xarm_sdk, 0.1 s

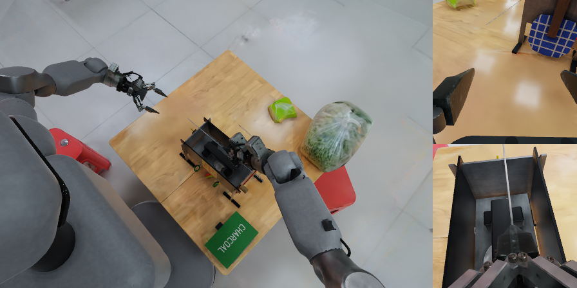R 431 60 213, -6 70 -71, 100 9 0, 2. L 403 412 123, 42 -82 -38, -88 -48 5, 87. Camera 171 -177 1111, 26 28 -93, 73 -68 0
right.set_servo_cartesian([431.3, 60.3, 213.3, 179.9, -44.8, 95.0])
right.set_gripper_position(16)
left.set_servo_cartesian([403.2, 412.0, 122.7, 172.2, -67.3, -54.3])
left.set_gripper_position(837)

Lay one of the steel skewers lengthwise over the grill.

right.set_servo_cartesian([431.5, 60.2, 199.2, 180.3, -44.9, 94.5])
right.set_gripper_position(0)
left.set_servo_cartesian([403.4, 411.9, 123.0, 172.1, -67.4, -54.2])
left.set_gripper_position(847)
